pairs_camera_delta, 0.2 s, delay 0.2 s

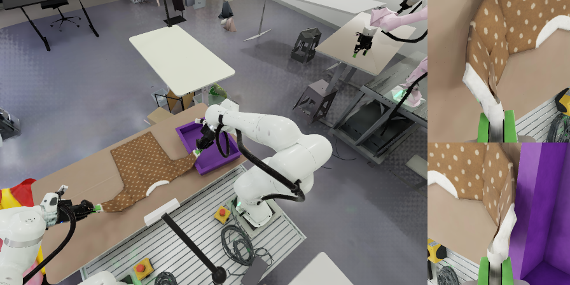R -87 52 1117, -53 74 41, 63 2 78, 11. L -551 314 930, 53 14 84, 62 -73 -27, 12. Camera 1081, 0 -58 -82

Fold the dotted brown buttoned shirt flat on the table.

R: position x=-19 y=-12 z=+0 rotation rx=+0.9 ry=+2.2 rz=-2.0 grip=-11 | L: position x=-5 y=-2 z=+6 rotation rx=+0.5 ry=+0.3 rz=-0.2 grip=-11
